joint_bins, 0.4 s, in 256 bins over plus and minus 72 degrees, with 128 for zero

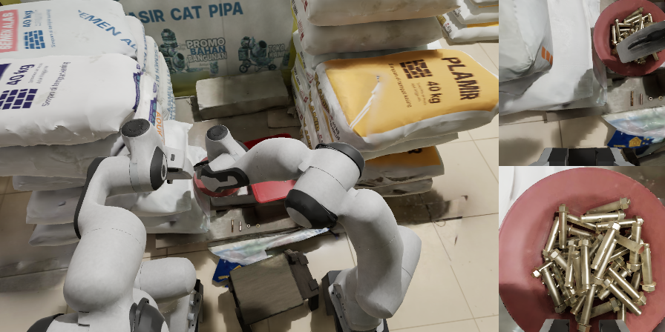R joints 53 33 -7 -108 9 143 68, 443 143 219, 1 4 -100, 29 -95 -4, 18. L joints 6 -42 -8 -160 -6 118 51, 317 308 423, 0 0 -100, -5 -100 0, 17. Camera -152 43 1302, 50 -1 -87, -5 -100 -2

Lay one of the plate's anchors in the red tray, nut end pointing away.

129 128 127 128 130 128 127 60 128 128 128 128 128 128 128 59
